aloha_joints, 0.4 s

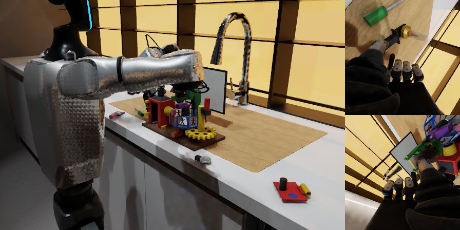R joints -86 -61 82 -42 -52 45 33, 335 -13 212, 69 0 -73, -52 -70 -49, 24, tips -6 -76 142, -4 -116 143, 3 -82 91, 19 -84 92, 32 -91 85. L joints -56 57 -61 8 64 5 -38, 410 213 40, 17 52 -84, 94 -34 -2, 28, tips -4 81 138, -2 124 140, 6 89 85, 19 95 85, 32 100 78. Camera -221 -670 378, 60 73 -33, 77 -64 0
[-0.969, 0.994, -1.070, 0.145, 1.110, 0.082, -0.663, 0.34, -0.004, 0.081, 0.138, -0.002, 0.124, 0.140, 0.006, 0.089, 0.085, 0.019, 0.095, 0.085, 0.032, 0.100, 0.078, -1.507, -1.073, 1.428, -0.728, -0.905, 0.792, 0.581, 0.30, -0.006, -0.076, 0.142, -0.004, -0.116, 0.143, 0.003, -0.082, 0.091, 0.019, -0.084, 0.092, 0.032, -0.091, 0.085]

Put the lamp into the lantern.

[-0.958, 0.929, -1.168, 0.143, 1.338, 0.193, -0.747, 0.32, -0.003, 0.082, 0.138, -0.002, 0.124, 0.140, 0.006, 0.089, 0.085, 0.019, 0.095, 0.084, 0.032, 0.100, 0.078, -1.507, -1.073, 1.428, -0.728, -0.905, 0.792, 0.581, 0.35, -0.006, -0.076, 0.142, -0.004, -0.115, 0.143, 0.003, -0.082, 0.091, 0.019, -0.084, 0.092, 0.032, -0.091, 0.085]
